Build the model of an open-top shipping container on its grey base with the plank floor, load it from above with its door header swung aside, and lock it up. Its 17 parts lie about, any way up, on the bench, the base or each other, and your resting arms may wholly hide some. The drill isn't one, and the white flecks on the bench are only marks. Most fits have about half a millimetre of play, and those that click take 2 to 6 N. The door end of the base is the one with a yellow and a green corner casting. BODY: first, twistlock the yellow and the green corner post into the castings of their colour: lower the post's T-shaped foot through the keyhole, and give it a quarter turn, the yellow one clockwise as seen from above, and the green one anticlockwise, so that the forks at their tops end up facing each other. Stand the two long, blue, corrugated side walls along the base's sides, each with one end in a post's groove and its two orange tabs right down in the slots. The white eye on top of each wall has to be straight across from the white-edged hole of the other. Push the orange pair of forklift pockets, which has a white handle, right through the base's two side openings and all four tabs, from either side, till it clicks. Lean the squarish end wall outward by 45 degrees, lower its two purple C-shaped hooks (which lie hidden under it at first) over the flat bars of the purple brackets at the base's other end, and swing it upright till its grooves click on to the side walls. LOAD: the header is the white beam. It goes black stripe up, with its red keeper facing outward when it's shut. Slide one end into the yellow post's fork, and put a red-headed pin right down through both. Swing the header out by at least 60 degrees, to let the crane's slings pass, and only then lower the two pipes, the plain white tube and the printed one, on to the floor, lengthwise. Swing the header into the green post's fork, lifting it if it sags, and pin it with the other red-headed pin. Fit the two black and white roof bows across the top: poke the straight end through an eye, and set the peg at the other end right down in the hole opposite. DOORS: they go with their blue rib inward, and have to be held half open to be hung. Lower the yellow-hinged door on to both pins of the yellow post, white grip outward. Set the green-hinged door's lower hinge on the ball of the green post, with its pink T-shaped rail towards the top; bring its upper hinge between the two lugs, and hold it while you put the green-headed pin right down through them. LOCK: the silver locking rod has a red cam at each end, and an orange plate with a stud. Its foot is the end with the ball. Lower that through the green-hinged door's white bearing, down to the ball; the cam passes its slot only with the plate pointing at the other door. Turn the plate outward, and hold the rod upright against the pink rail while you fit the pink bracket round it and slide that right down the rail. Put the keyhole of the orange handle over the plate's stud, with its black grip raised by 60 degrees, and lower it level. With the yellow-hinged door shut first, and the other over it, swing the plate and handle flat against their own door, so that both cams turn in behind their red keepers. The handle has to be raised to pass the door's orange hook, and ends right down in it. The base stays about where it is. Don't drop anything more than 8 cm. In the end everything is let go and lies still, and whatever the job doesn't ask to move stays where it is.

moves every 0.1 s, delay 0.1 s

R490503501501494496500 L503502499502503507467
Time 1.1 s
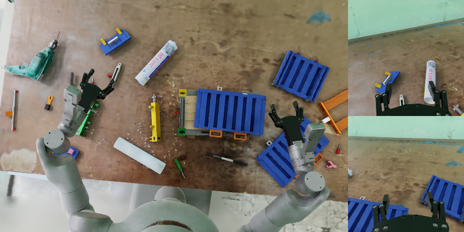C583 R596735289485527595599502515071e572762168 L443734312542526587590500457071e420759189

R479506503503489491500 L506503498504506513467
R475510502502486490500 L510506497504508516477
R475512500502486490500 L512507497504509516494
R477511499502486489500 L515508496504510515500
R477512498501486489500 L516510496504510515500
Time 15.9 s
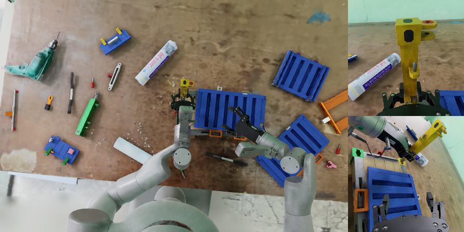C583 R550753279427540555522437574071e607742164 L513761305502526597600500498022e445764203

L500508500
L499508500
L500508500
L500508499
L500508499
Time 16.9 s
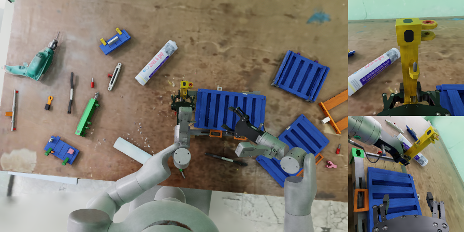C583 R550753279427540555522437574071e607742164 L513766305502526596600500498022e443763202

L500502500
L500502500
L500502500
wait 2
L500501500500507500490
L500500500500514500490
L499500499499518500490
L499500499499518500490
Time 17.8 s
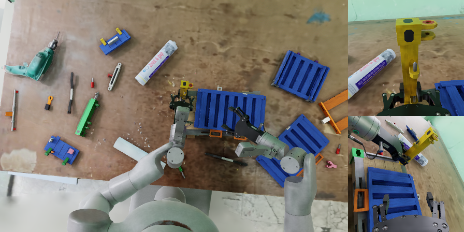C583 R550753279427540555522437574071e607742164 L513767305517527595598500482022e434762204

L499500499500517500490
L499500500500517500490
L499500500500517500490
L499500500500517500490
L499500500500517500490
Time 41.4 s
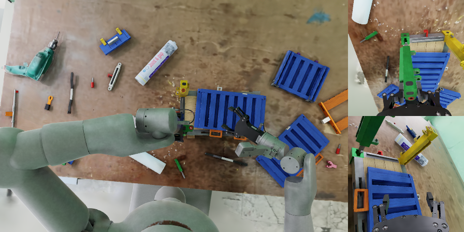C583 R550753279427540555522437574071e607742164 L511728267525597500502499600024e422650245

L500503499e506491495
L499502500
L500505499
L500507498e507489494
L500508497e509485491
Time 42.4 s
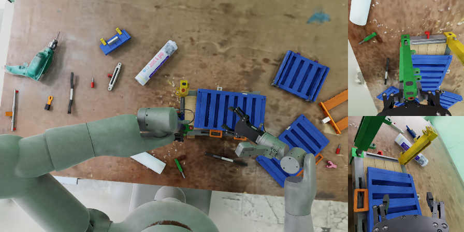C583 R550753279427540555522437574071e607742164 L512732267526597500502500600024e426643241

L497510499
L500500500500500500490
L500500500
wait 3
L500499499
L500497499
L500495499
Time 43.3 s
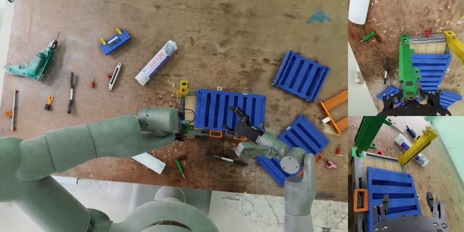C583 R550753279427540555522437574071e607742164 L512732267526597499502500600024e427641240

L500494500e503491492
L498495498501500499490e500491490
L495497498501500498490
L495499496
L497500498
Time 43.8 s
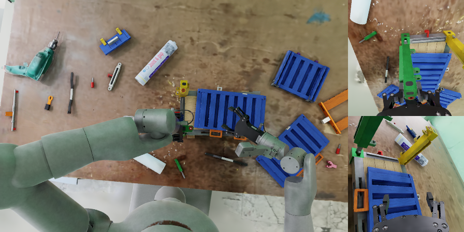C583 R550753279427540555522437574071e607742164 L511730266527596500502499600024e426639237

hold
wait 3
L501499501
L502498501500499499490
L501501501
L501504500
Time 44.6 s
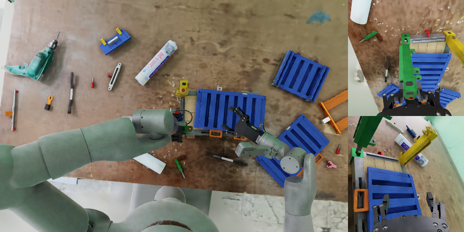C583 R550753279427540555522437574071e607742164 L511730267528596501501499600024e425640237

L500507499
L500508499
L500507499
L500507498
L500508498
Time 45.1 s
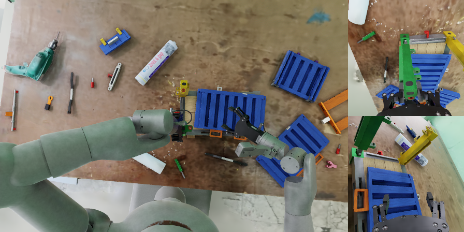C583 R550753279427540555522437574071e607742164 L511732267529596501501499600024e425641238

L500508499
L500508499
L500507499
L500507499
L500508499
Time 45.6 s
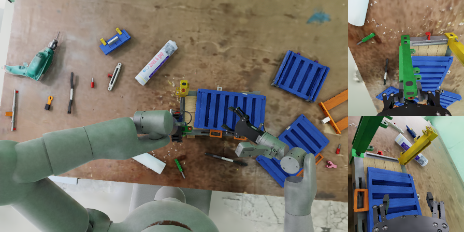C583 R550753279427540555522437574071e607742164 L511735267529596501501499600024e426641239

L500508499
L500507499
L500507499
L500508499
L500506499
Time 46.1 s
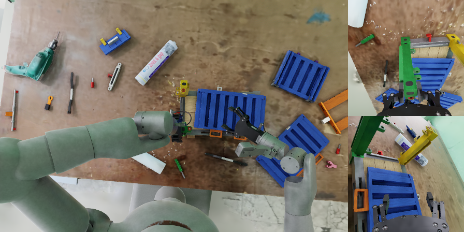C583 R550753279427540555522437574071e607742164 L511739267529596501501499600024e426642240

L500503499
hold
hold
L501501499500492500490
L501501499500484501490
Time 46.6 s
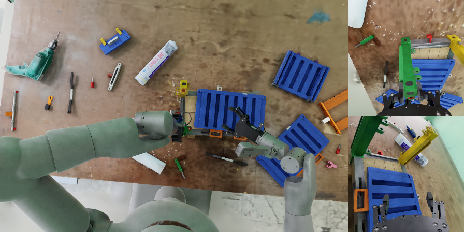C583 R550753279427540555522437574071e607742164 L511739267529596502495500600024e427642240

L500501499501483501490
L499501499501483501490
L498501499500483501490
L498501499500483501490
L498501499500482500490
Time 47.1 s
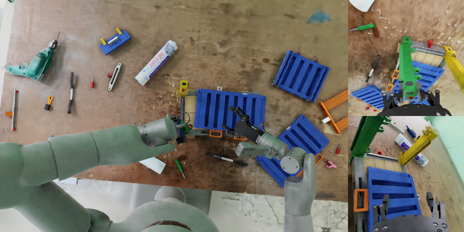C583 R550753279427540555522437574071e607742164 L511739267526596512460500592024e430638237

L498501499501482500490e506494495
L499501499501483501490e505497498
L499501499500483501490
L499501499500483501490
L499501499500482501490
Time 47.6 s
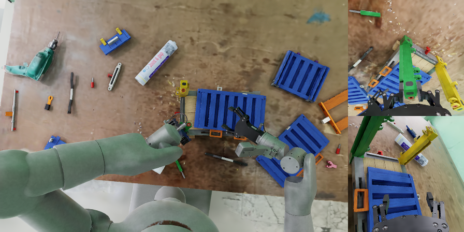C583 R550753279427540555522437574071e607742164 L511739266522596519435500576024e434635234

L499501499500482500490e505500502
L499501499500483500490e501504506
L499501499500483500490
L500501498500483501490
L500501498500483501490e508501503
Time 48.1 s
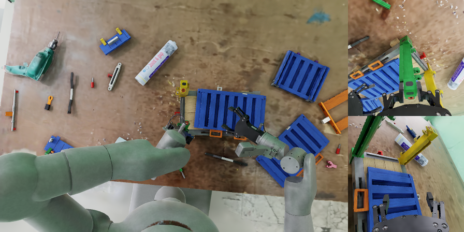C583 R550753279427540555522437574071e607742164 L511739266514596525413500550024e438633233

L500501499500482501490e505504507
L500501499500482500490
L500501499500483500490
L500501499500483500490
L500501499500482500490e508504506
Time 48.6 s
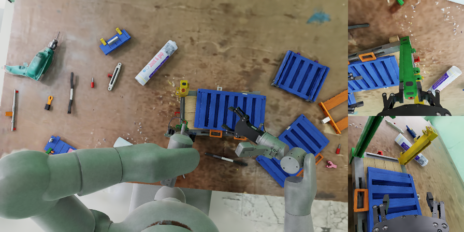C583 R550753279427540555522437574071e607742164 L511739266506596528402500518024e443633234

L501501499500482500490e507506509
L501501499499483500490
L501501499499491501490
hold
hold
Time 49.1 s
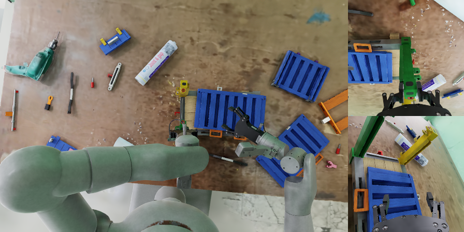C583 R550753279427540555522437574071e607742165 L512739266499596529400500497024e446634236

hold
hold
R492499508504494497460 L499500499
R484499516508487495460
R486498520509485493467 L499500499500500500514
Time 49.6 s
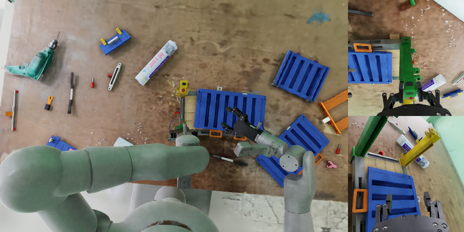C583 R547753281424541550512433573042e608742170 L512739266499596528400500497024e446634236

R492498520509486491485 L499500499500500500514
R500500517508486490495e511486535 L500500500500500500512e496504505
R505501514507486489500e514481532 L501499502e496504505
R515502511506488486500 L502496500
R518501510505488486500 L501493499
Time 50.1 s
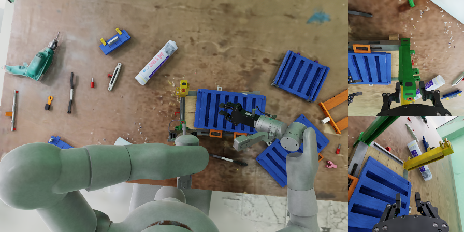C583 R547755288421550536481425563028e611737186 L511739265499596528400500496036e445635236

R519501507504488486500e513476524 L501486497
R518499506504488486500e514472523 L501481496
R520499505503488485500 L501475495
R516497505503490486500 L501475495
R508496504502494492500e507481512 L501482497
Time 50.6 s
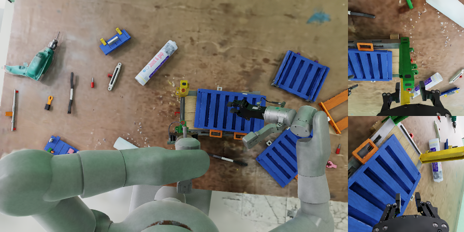C583 R556757289430567523450431552028e615727197 L511730262498596528400499496036e443633234

R505497502501492491500e507478514 L501492500
R510499501501490486500 L500497501
R506495504502488485500
R501495503502488485500
R502494503502489484500
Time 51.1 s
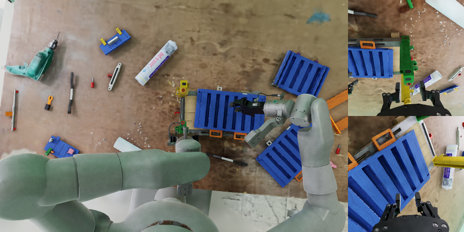C583 R558758289442581511428443541028e616716206 L512729262499596528400500496036e442632232

R502493503502489484500
R500494503502489484500
R497494503502489484500
R496495502502489483500e493461521
R496495501501489483500e490460521
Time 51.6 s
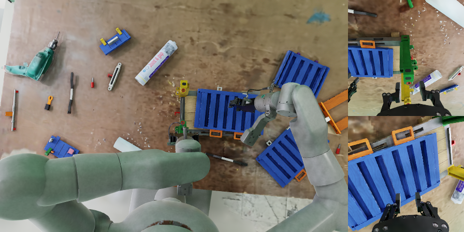C583 R558758288466594504409466524028e615700215 L512728262499596528400500496036e442632232

R498495500501490482500
R499497499501491482500
R501499498501493486500
R503499499501496490500
R505501498501498492500
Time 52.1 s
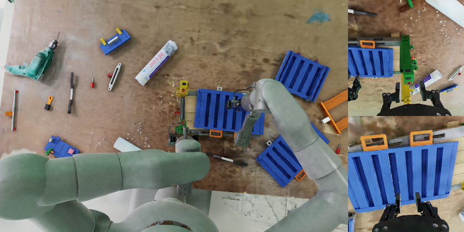C583 R558757288490600502401490512028e611686222 L512728262499596528400500496036e442632232

R505502497500497492500
R504502497500497492500e492481505
R501500499500499496500e494485503
R500498501
hold
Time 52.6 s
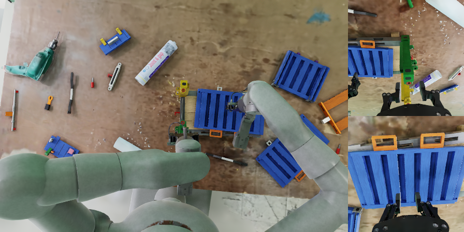C583 R560758287499600502401499510028e609681224 L512728262499596528400500496036e442632232

hold
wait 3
R499502500
R498505500
R498507500
R498507499500500499500e494486503
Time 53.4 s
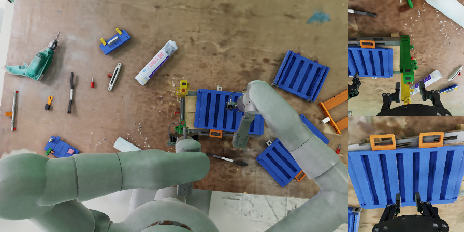C583 R559759287499600502401499510028e608680224 L512728262499596528400500496036e442632232

R498507499e492481503
R500503501
R499504501
R498506499499500499500
R498507498e491486504
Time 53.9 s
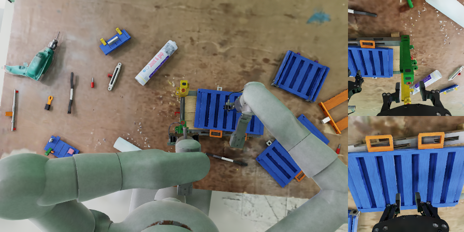C583 R558762287500600502401500511028e606676225 L512728262499596528400500496036e442632232

R499507499e491483503
R502503502
R501504502
R501506501
R501508499e496494502
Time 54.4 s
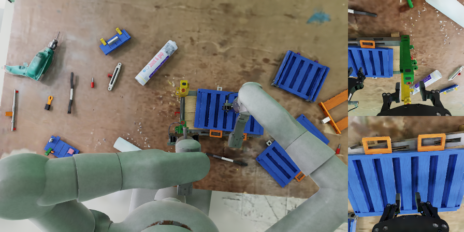C583 R558766286500600501401500511028e603672227 L512728262499596528400500496036e442632232

R500508499e495493502
R502504501
R500505501
R501507500
R500508499
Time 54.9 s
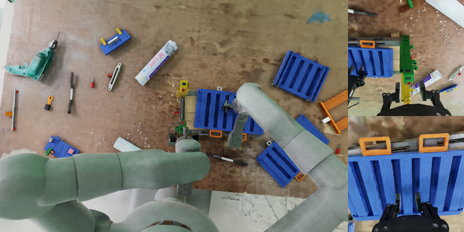C583 R558768287500600501401500511028e602672227 L512728262499596528400500496036e442632232

R500507499
R500507499
R501508499
R501507500
R501506500
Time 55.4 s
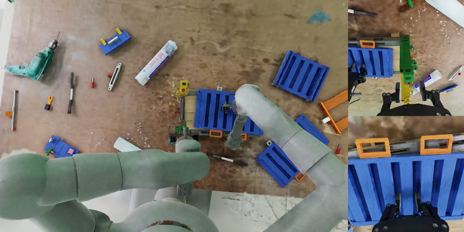C583 R558772287500600501401500511028e602673228 L512728262499596528400500496036e442632232

R500505499
R500504499
R500504499
R500503499500500500494
R500502499500500500494
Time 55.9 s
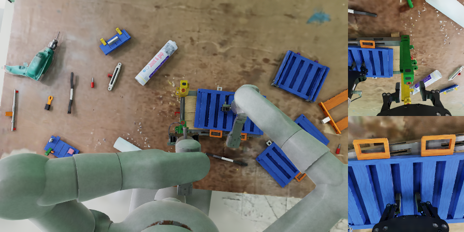C583 R558773287500600501401500511027e602674228 L512728262499596528400500496036e442632232

R500501499500500500474
R501502499500500500477
R501502499500500500480
R501501499500500500480
R500500500500500500480
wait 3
R500496500
R500492500
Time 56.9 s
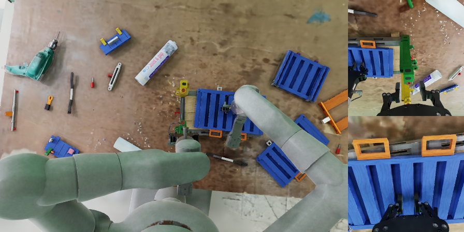C583 R558773286500600501401500511021e602673228 L512728262499596528400500496036e442632232

R500480501
R500470501
R500464503
R500464503
R500477503
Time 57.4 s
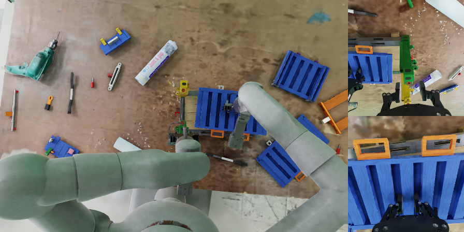C583 R558761286500600500401500511021e602669226 L512728262499596528400500496036e442632232

R499490503e498491498
R499498501e498494499
hold
hold
hold
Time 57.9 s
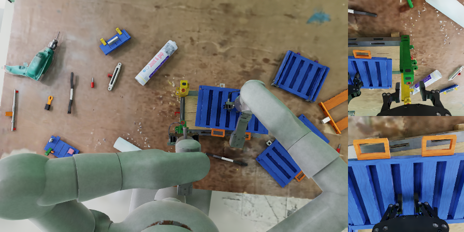C583 R558758287500600501401500511021e602666225 L512728262499596528400500496036e440632232

hold
R501497509506496497490 L497495505498493496495
R502495518511492494490 L494489511496487493495
R500493521513490493490 L492486515495485491500
R501493521512490492490 L493486515495485491500
R499492520512490491490 L493486514495485491500
R498491521512490491490 L493486514494485490500
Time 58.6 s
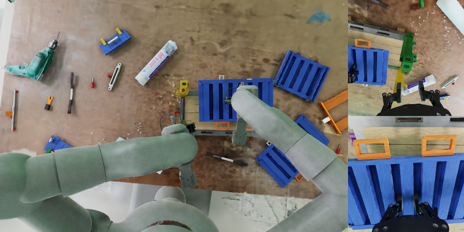C583 R560755297513596524401514496021e601665225 L509722268507597521405513472032e432634233

R496490520511490491490 L492486514494485490500
R496490520511490491490 L492486514495485490500
R493489520512489491490 L493486513495485490500
R492488520511489491490 L493485513494485490500
R490487519511489491490 L493485514494486490500
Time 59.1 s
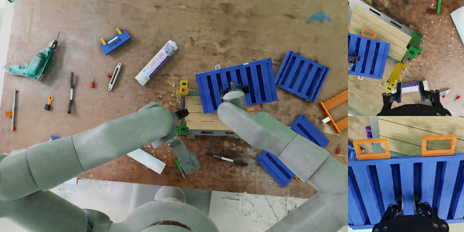C583 R558750308521586546407532483021e598664227 L505714275520597515419525447032e422638232

R488485519512489491490 L492485514494486490500
R486485518511489491490 L491486514494485490500
R485485518511489491490 L491485514494485490500
R484484517511488491490 L490485514494486490500
R483484515511488491490 L490485515494486490500
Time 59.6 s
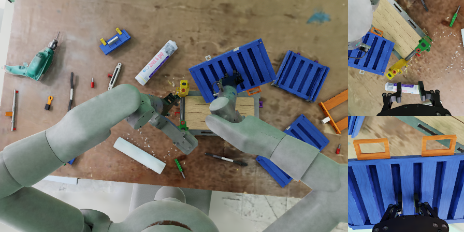C583 R551741319523569569420553473021e594662229 L501706282535593512443531424032e412642231

R481482514511489491490 L489485516494486490500
R479482513511489491490 L489485516494486489500
R477481512512489492490e493501505 L488485516494486489500
R476481511512489492490e494502505 L487485517494486490500
R473482508511488492490 L486485518494486490500
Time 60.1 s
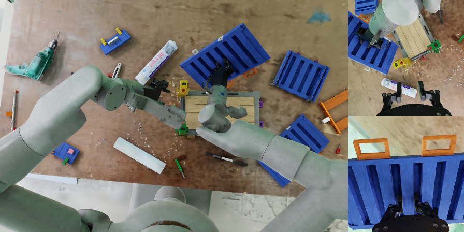C583 R541732325517551584433569472021e590661231 L496698289548587512467530411032e405646229

R472481507511488492490 L485485519494485490500
R472480505512489492490 L483486520494485490500
R470479504512489492490 L483485520495486490500
R468480502512488492490 L482485521495486490500
R469479501512489492490 L481485522495485490500
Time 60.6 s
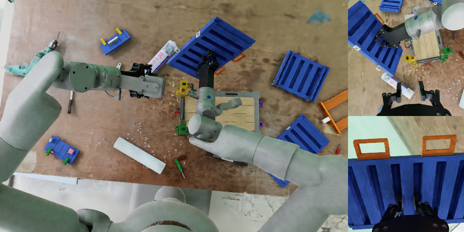C583 R526721328504530595449583476021e585660233 L488690298559579517496524403032e399651227

R481488499507494496490 L488492514497491494500e492511501
R480487498508493496490 L487492514497491494500e492511501
R474482497511491494490 L484488518496489492500
R480488497507493496490 L486490515497491494500
R479488496507493496490 L486491516498491494500
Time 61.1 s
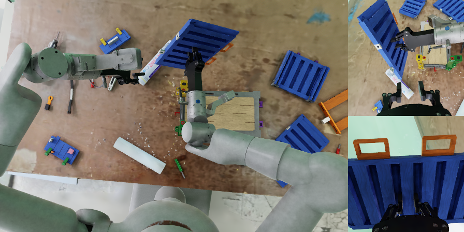C583 R515713327493515599459590483021e580658235 L480685306564573524516518403032e395655227

R475482495511492494490 L481488521497488493500
R479486495509493496490e496503503 L483490518498490495500
R480488493508494496490e498505503 L493496507499496498500
R481487493508494496490
R478487492508493497490
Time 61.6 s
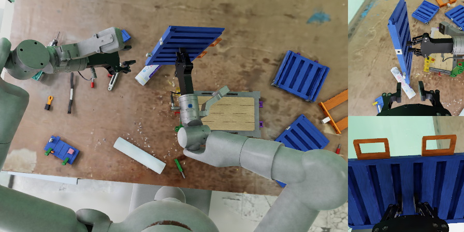C583 R504706324482500598468594494021e577658236 L475682312566569530528514405032e394656226

R488493495505496498490
R491495496504497498490
R490493495505497498490e503507503
R490492495505497498490e504509503
R493496496503498499490
